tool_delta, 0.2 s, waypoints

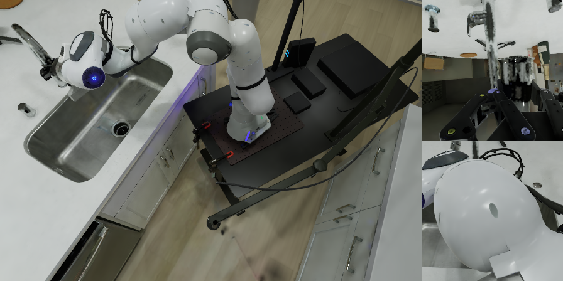R -622 719 672, -76 38 52, -58 -7 -81, 41. Camera 1230, 0 90 43, 100 0 0

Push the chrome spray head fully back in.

R490499501500499500541
